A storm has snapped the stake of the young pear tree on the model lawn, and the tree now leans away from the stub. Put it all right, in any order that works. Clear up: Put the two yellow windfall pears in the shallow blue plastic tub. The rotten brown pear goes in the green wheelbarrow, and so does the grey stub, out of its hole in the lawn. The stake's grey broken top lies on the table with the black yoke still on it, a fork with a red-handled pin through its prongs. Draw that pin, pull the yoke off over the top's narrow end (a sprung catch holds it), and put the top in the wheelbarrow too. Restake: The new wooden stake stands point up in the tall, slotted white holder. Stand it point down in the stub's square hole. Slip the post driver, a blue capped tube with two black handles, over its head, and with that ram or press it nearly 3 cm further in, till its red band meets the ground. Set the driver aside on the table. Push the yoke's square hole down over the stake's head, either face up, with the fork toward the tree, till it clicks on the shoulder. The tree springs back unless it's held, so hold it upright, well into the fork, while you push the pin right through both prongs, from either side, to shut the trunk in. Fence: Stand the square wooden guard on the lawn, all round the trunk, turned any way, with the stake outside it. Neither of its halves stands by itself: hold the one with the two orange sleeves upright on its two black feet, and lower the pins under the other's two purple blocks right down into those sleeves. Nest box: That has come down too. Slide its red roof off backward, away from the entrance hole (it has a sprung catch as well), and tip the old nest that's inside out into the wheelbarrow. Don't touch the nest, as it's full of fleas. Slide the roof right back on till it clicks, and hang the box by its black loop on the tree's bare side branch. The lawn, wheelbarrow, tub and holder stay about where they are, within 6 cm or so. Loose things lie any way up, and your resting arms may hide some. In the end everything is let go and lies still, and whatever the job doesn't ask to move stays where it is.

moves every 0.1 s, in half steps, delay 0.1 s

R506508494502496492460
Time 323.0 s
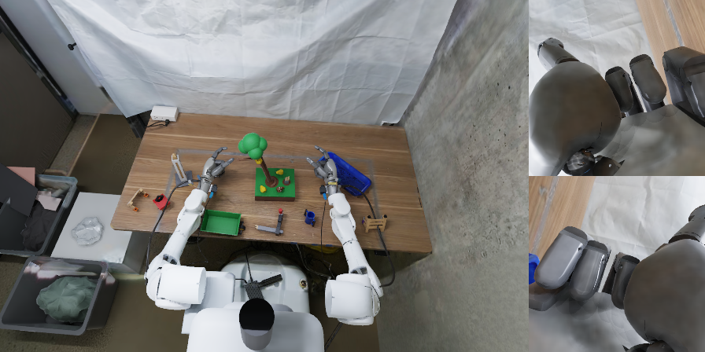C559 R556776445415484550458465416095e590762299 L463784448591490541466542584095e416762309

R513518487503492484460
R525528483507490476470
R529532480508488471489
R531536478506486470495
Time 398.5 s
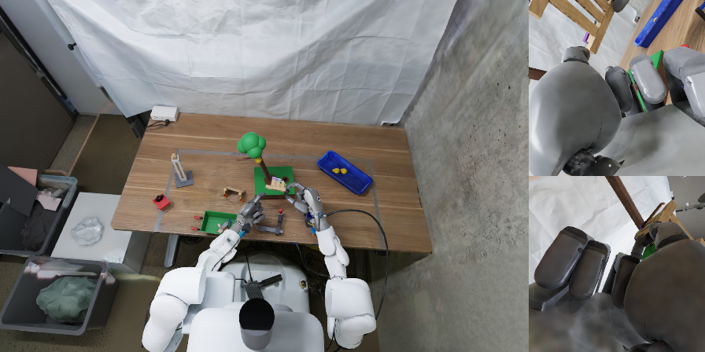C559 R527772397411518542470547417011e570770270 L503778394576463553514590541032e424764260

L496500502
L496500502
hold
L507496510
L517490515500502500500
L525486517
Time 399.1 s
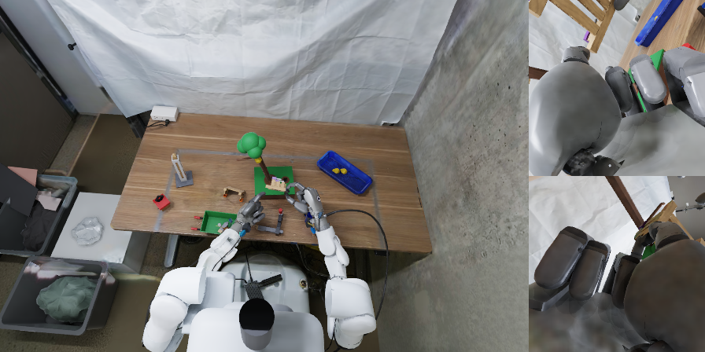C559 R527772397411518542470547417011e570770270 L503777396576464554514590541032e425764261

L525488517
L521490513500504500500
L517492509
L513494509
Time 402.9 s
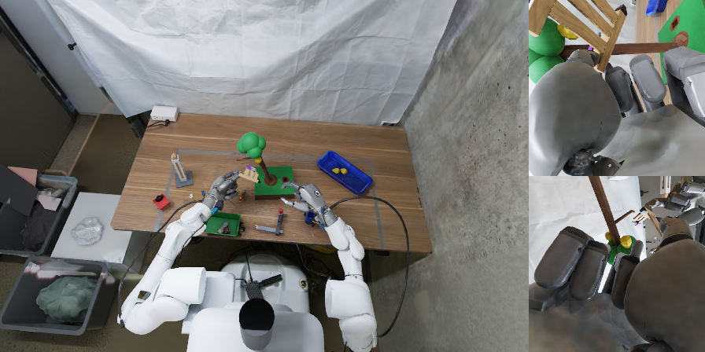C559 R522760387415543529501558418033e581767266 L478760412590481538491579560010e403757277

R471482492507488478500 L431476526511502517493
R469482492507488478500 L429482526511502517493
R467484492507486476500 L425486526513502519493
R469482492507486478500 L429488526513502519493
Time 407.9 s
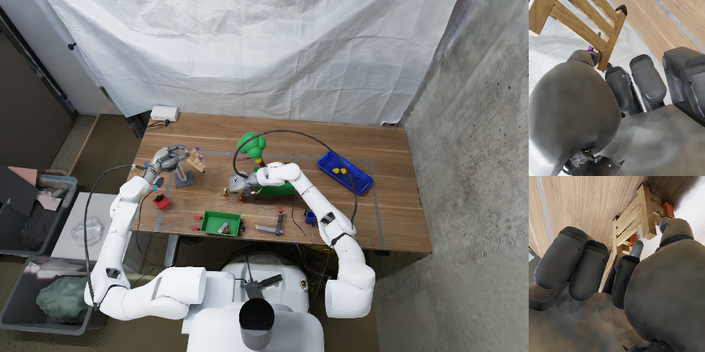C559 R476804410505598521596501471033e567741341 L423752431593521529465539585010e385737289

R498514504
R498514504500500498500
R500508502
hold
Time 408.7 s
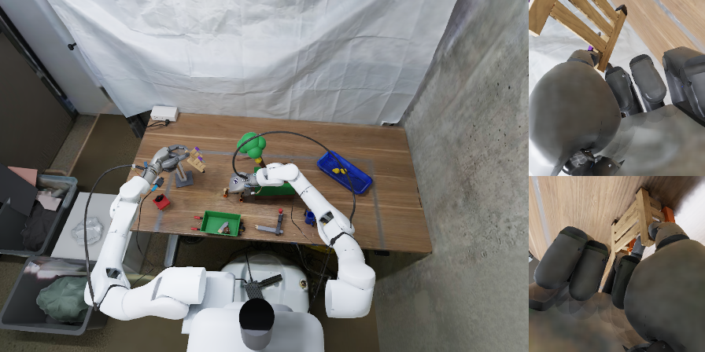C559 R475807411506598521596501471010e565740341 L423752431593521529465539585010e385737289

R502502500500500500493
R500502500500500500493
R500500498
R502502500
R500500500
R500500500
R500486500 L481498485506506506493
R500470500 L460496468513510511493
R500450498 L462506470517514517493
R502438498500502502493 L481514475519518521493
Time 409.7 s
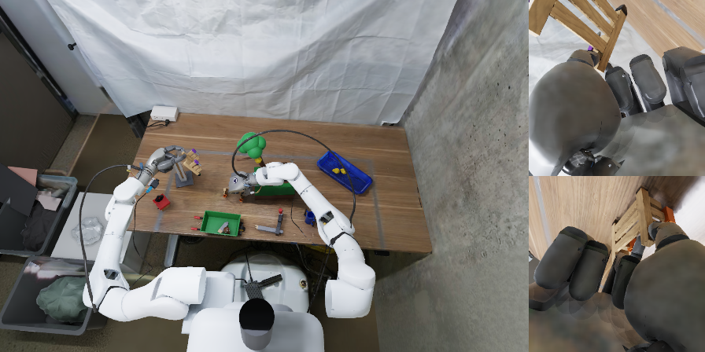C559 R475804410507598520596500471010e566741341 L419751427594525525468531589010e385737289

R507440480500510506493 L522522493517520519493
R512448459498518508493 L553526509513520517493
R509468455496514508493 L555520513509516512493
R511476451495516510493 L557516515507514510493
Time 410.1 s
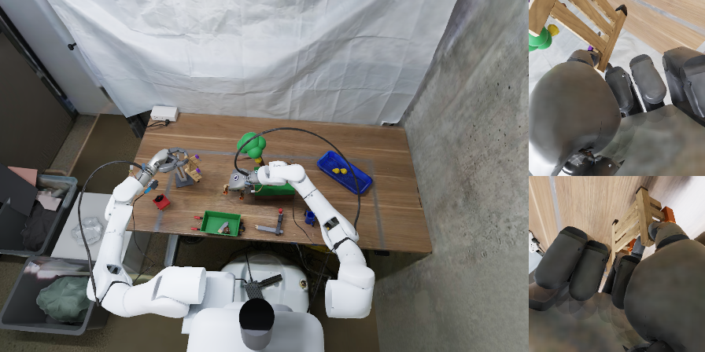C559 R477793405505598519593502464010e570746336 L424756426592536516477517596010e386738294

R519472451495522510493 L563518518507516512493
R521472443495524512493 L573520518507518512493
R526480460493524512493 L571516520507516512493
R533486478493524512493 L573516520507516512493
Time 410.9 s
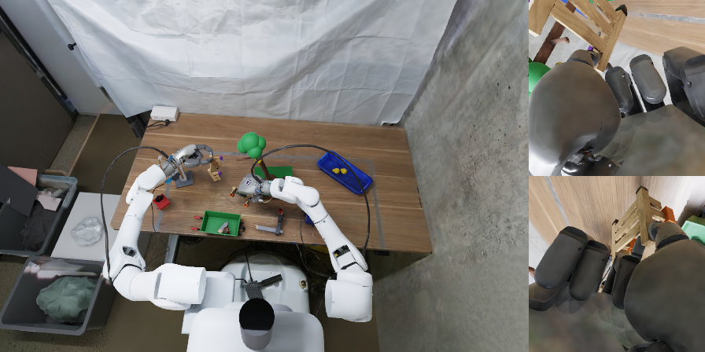C559 R486785394497599512579510439010e579759316 L447763432587550502494506600010e392742309

R542488506495524510493 L573520522505514510493
R528494502496516506493e519506475 L547506515502508504493
R528494500496516506493e517506475 L545508517502508506493
R532490502494520508493 L555518523503510510493
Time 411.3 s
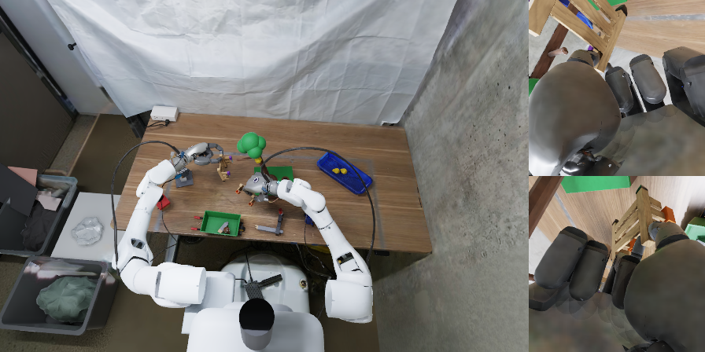C559 R492784395493599510570512429010e581761311 L457766436583555497501504600010e396743316

R538488504495522510493 L573518524505514510493
R526494502496514506493 L549508515504508504493
R528494500496516506493 L547508517502508504493
R534490502494520508493 L555518523503510510493
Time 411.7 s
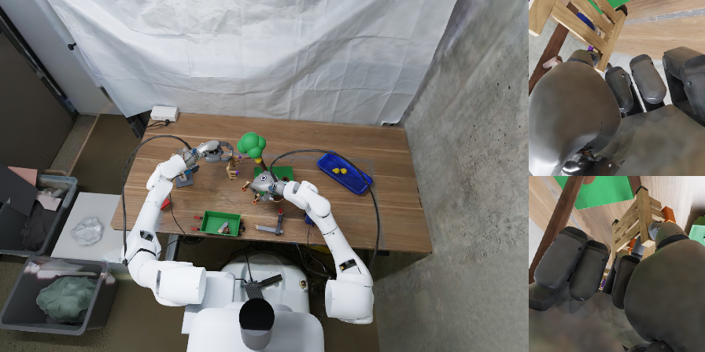C559 R497782396489599508560513421010e582763305 L467770439580560494507501600010e401744324

R540488504495524510493 L573518524505514510493
R526492502496516508493 L547506515504508504493
R530492502496518508493 L545512515502506506493
R540486504495524510493 L553524519503508510493
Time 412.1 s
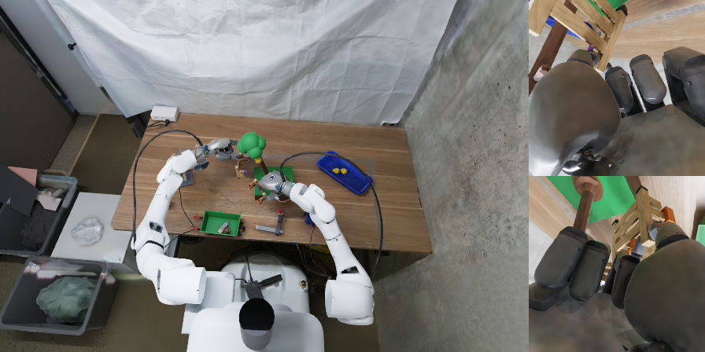C559 R504780396485599506548513413010e583765299 L477773443575565490514499599010e408744331

R538488504495522510493e508504471 L559518515502510506493
R542486504495526512493e508504467 L545522507502506502493
R552484505493532512493 L534534504
R562484506491536515493 L530538496
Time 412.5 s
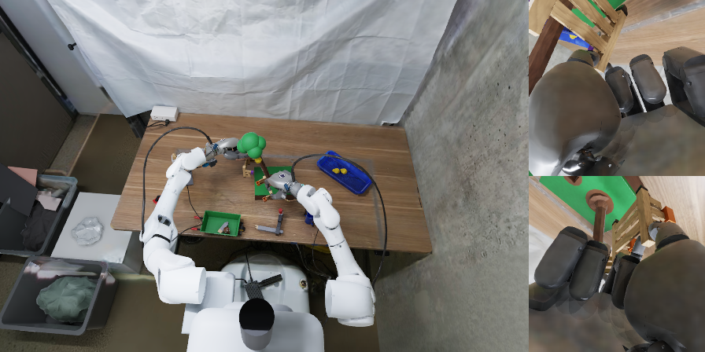C559 R512778397478597505531512406010e583766293 L486778446572568488518498598010e413743337

R558482505491536517493 L524532493
R559484511493536516493 L512516497
R555486515493536516493 L508508498
R544500538493534514493e488504503 L504504498
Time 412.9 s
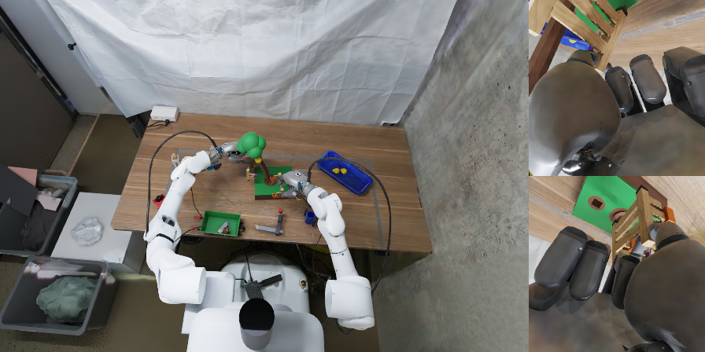C559 R523775399470595506506508401010e581768287 L490782445572568488518498598010e416744337

R533512556493530512493e487500523
R521514553494522508493
R511514553496518508493
R505516552496518508493
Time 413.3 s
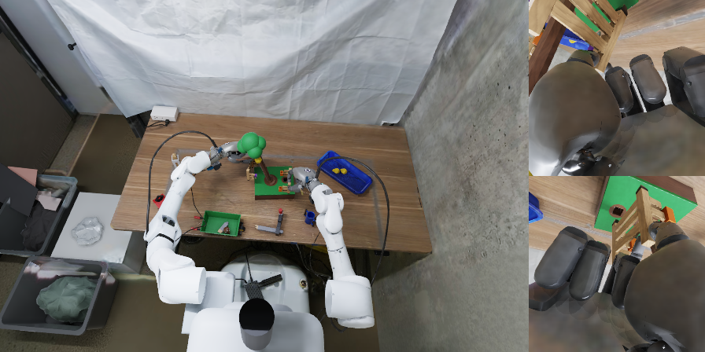C559 R530777408464593508486503401010e577769290 L490782445572568488518498598010e416744337

R505518548496516508493
R500508532498508506493
R495512518
R491514513500502502493
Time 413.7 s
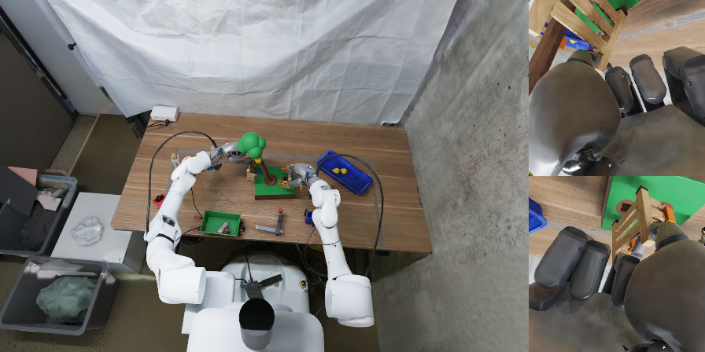C559 R531781416461592509478500403010e573769293 L490783445572568488518498598010e416744337

R486518509
R488516507500502500493
R492508504
R492506502
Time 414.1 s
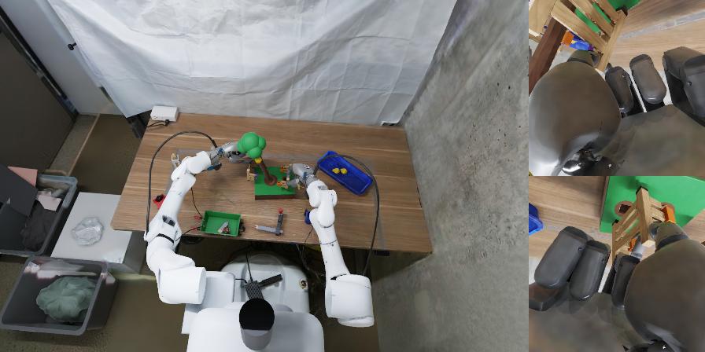C559 R529784417461591509477500403010e572769294 L490783445572568488518498598010e416744337

R492508504
R490512505
R490512503
R492506500
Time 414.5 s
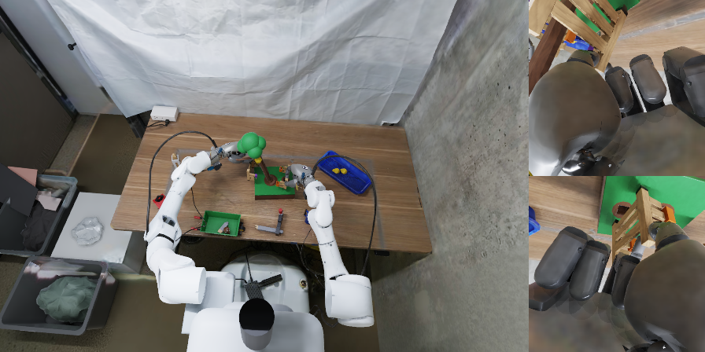C559 R528786418461591510476500403010e571769294 L490783445572568488518498598010e416744337

R496502500
hold
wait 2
R490502503
R480502505
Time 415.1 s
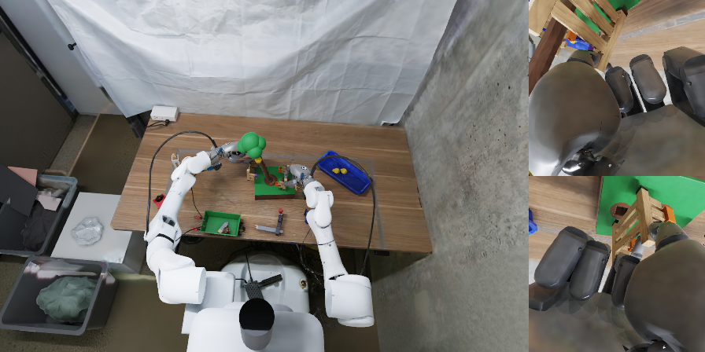C559 R527787418461591510476500403010e570769294 L490783445572568488518498598010e416745337

R468504506 L508500498
R465500510502500502493 L518500497
R461502510 L528502494
R464504508 L530502492
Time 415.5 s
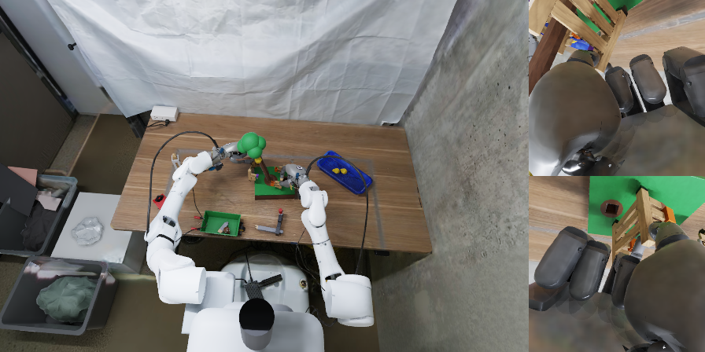C559 R521788419460591510476500403010e568769295 L492783445572568488518498598010e416745337

R476502505 L522502495
R484502505 L518500495
R490504505 L516500497
R488506503 L518500495500500502493
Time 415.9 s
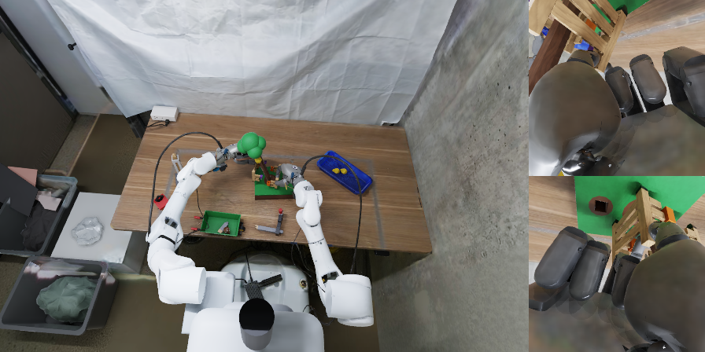C559 R517789420460591510476500403010e565769296 L497783444572568488518498598010e417746336

R492506502 L514502495
R496502502 L514500495
L514502497
L516502497
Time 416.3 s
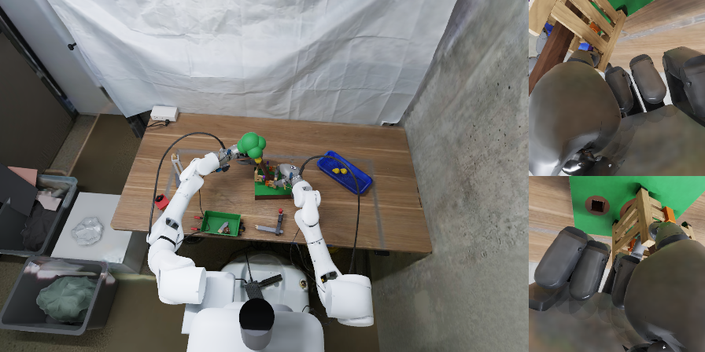C559 R516790421460591511476501403010e565769296 L499783443572569488518499598010e417747336

L510500497
L504500498
hold
hold
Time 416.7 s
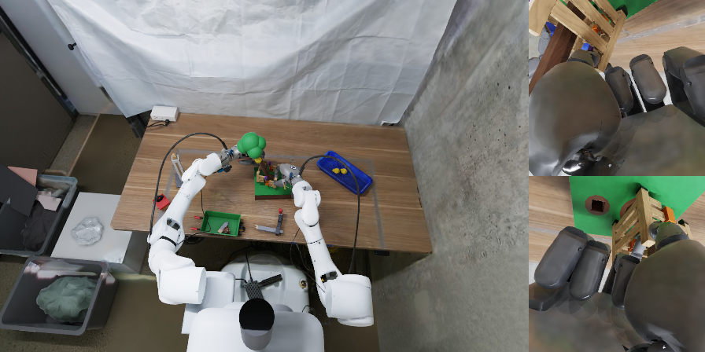C559 R516790421460591511476501403010e565769296 L501783443572568488518499598010e418747336

hold
L504500500500498500493
L510502497
L510506495
L506512498
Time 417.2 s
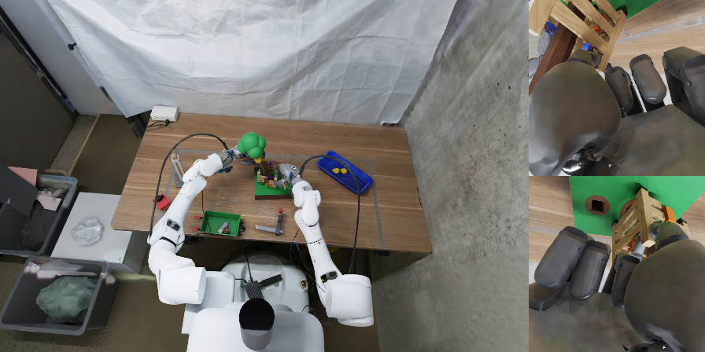C559 R516790421460591511476501403010e565769296 L502784442572569488517499598010e418748335

L502510500
L500512500
L500512500
L500510500
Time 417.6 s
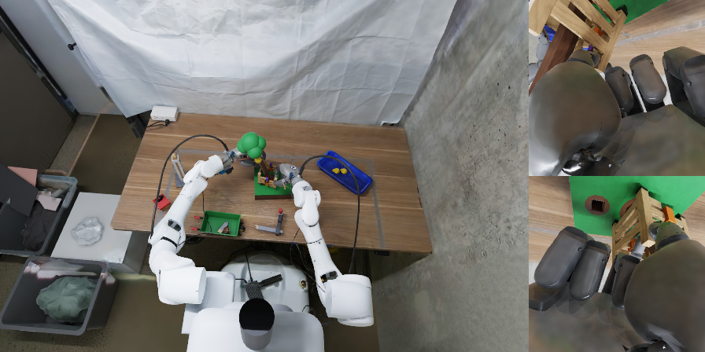C559 R516790421460591511476501403010e565769296 L503786442572568488517499598010e419748335

L500512500
L500514500
L500512500
L500510500
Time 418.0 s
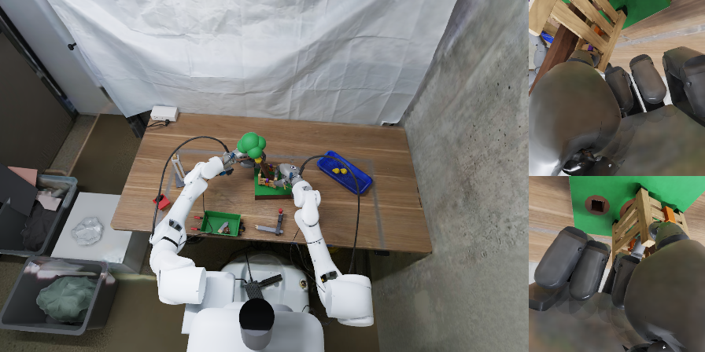C559 R516790421460591511476501403010e565769296 L503788442572568488517499599010e420749335

L500512502
L500508502
hold
hold
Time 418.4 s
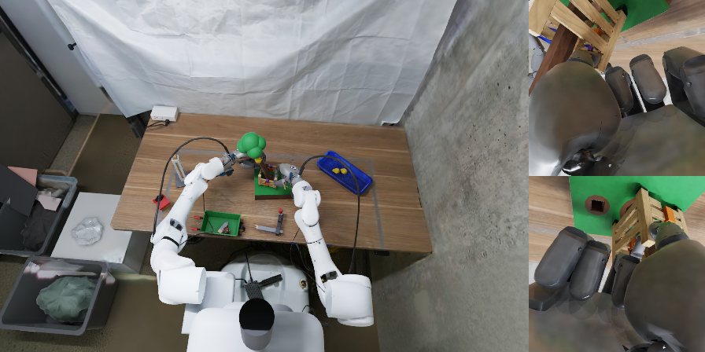C559 R516790421460591511476501403010e565769296 L503790442572568488517498598010e420749336

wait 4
R500500500500502500522 L500502498498498500522
R500500500500502500522 L500502498498498500522
R498500500500500500515 L498502498500500500515
hold
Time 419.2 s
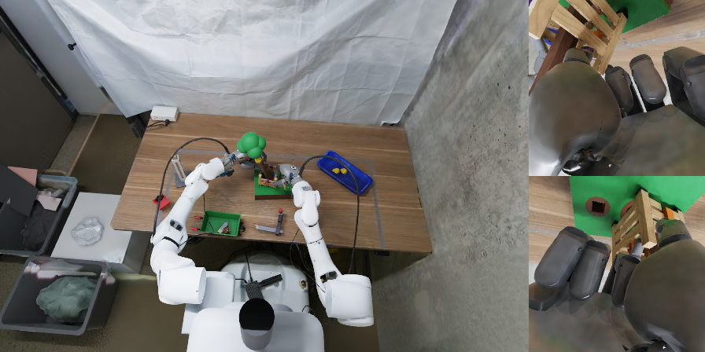C559 R516790421460591510475500403025e564769296 L503790442572568488517499599025e420749335

L498496502
L500496502
hold
R502484500 L486496503
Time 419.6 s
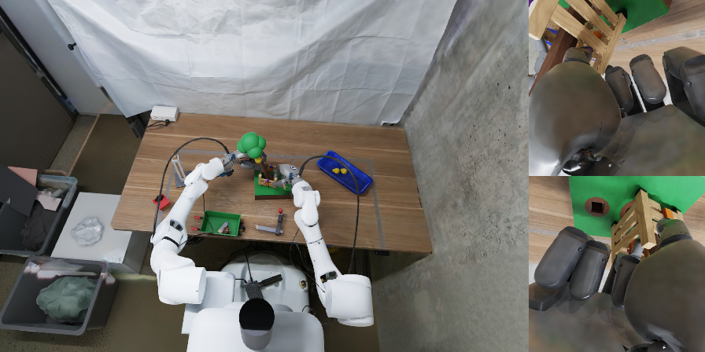C559 R516790421460591510476500403026e564769296 L503790442572569488517499599026e420749336

R504470500 L474494505
R512450503502502502500 L454490509500498502509
R520440503502504504500 L444484509500498502509
R541438508503506512500 L436476510500498500505
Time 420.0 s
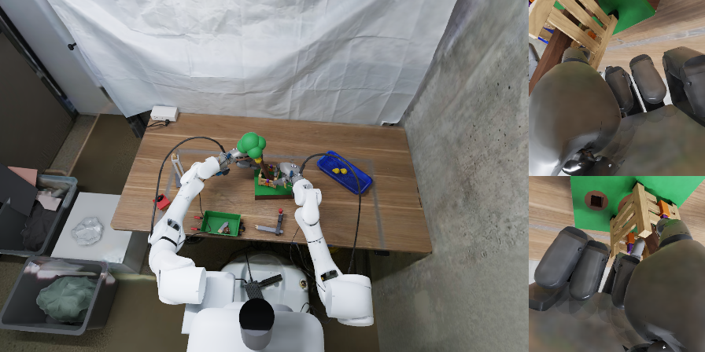C559 R516784420459591510476500403027e565769297 L497789443572569489516499599032e418748335

R557444509501508520500 L436472508500498502500
R561458509501510518500 L444476507
R554470507501510514500 L444470505502496502500
R544476503501508516500 L440468503500494502500
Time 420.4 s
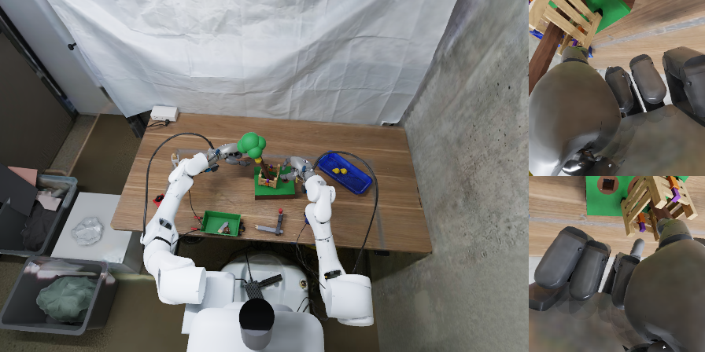C559 R525774421450585513472498404027e566769298 L485784444571569490515499599034e412745334

R542476504501506516500 L436468506500494502500
R528486502500504508500 L438468504500496502500
R514496501 L436468504500496502500
L438468504500494504500
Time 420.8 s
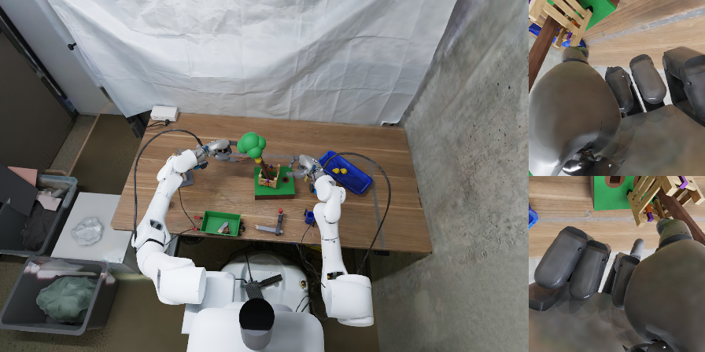C559 R531770422443581515469496405027e567769297 L473777445571570492511500599034e407742332

L436468504500494504500
L436468504
L436468506500496502500
L434466508500494502500
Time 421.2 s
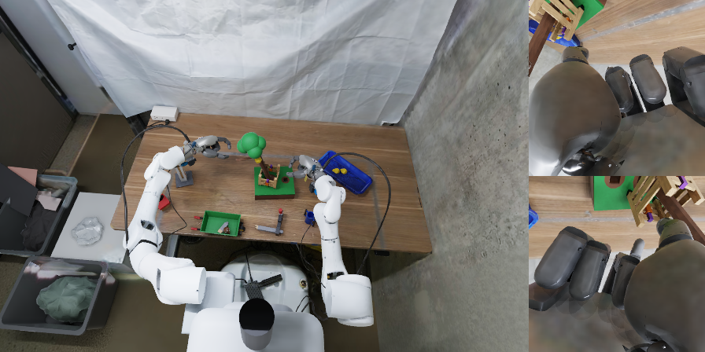C559 R531771422443581515469496405027e567769297 L460771446570572494508500600034e401739330

L432464506500494502500
L436468506500494504500
L436466506502494504500
L434464506502494502500
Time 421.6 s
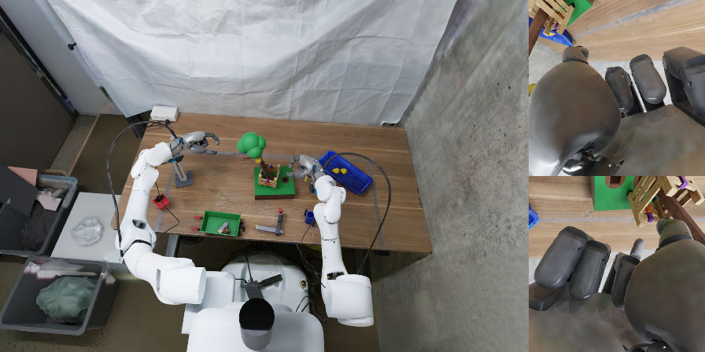C559 R531771422443581515469496405027e567769297 L448765447568573496505501600034e397735329

L434466506500494502500
L434466506500494502500
L434464506500494502500
L434466508
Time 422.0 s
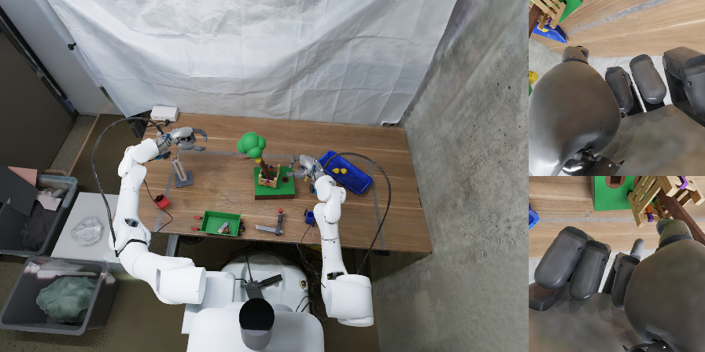C559 R531771422444581515469496405027e567769297 L435759447567574499501501600034e394731329

L432474502500494504500
L428480498500490504500
L438486496500492504500
L441508485500490504500
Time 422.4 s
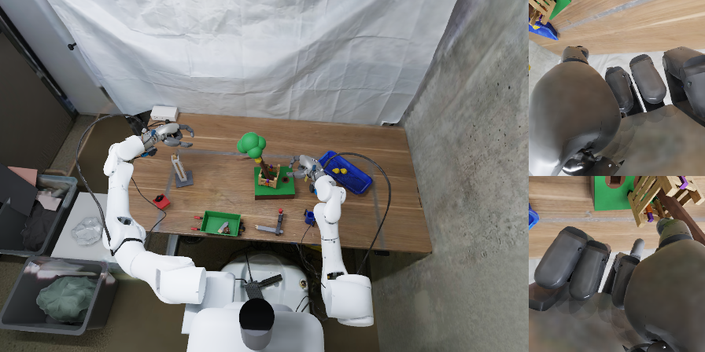C559 R531771422444581515469496405027e567769297 L422753448566575502496500600034e392727328

L440522475500488506500
L440530471498488506500
L446534471496490506500
L450530475498490506500
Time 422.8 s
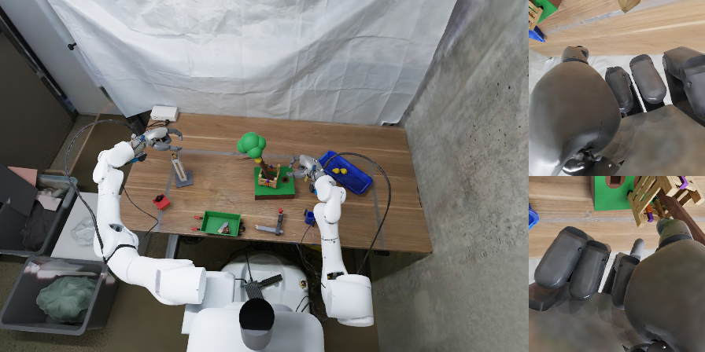C559 R531771422444581515469496405027e567769297 L410756444562578507488500599034e388726322

L455526477498490504500
L465522480498492504500
L479516487
L483512489500498502500
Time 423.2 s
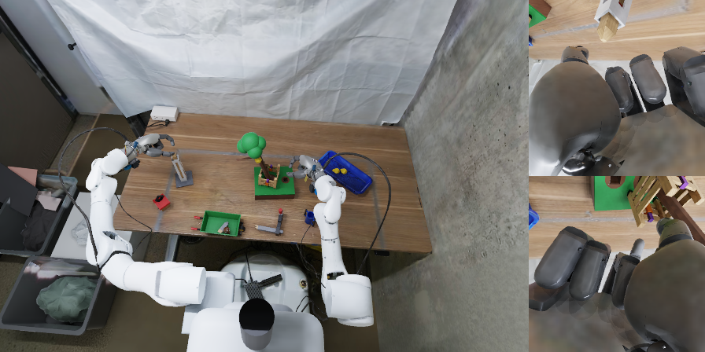C559 R531771422444581515469496405027e567769297 L402761440560580511482500598034e385725316

L483510489500496502500
L481512491
L485510491
L486510493500498502500
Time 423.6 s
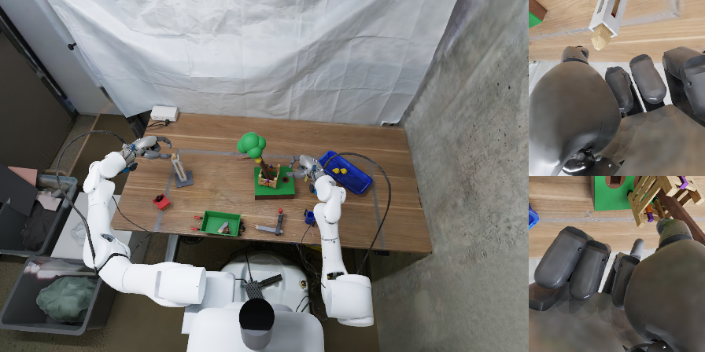C559 R531771422444581515469496405027e567769297 L399762439558580512480500598034e384725313

L486510493
L488508493498496502500
L490506495
L496504496
